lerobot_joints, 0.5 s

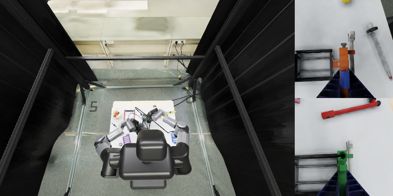R joints -55 -28 66 -66 -72 46 -126, 399 -1 70, 10 48 -87, 98 -20 0, 12. L joints -28 37 -46 -108 57 71 138, 241 22 126, -10 -49 -87, -98 21 0, 12. Camera 40 -1 1440, 42 -1 -91, -2 -100 1
{"right_j1.pos": -55.2, "right_j2.pos": -28.2, "right_j3.pos": 66.0, "right_j4.pos": -66.5, "right_j5.pos": -71.7, "right_j6.pos": 46.1, "right_j7.pos": -126.2, "right_grip.pos": 11, "left_j1.pos": -28.1, "left_j2.pos": 36.9, "left_j3.pos": -45.9, "left_j4.pos": -108.3, "left_j5.pos": 57.1, "left_j6.pos": 71.5, "left_j7.pos": 137.7, "left_grip.pos": 12}

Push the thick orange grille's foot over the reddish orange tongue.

{"right_j1.pos": -55.2, "right_j2.pos": -28.2, "right_j3.pos": 66.0, "right_j4.pos": -66.5, "right_j5.pos": -71.7, "right_j6.pos": 46.1, "right_j7.pos": -126.2, "right_grip.pos": 0, "left_j1.pos": -29.0, "left_j2.pos": 36.0, "left_j3.pos": -50.8, "left_j4.pos": -100.4, "left_j5.pos": 57.4, "left_j6.pos": 64.1, "left_j7.pos": 140.8, "left_grip.pos": 0}
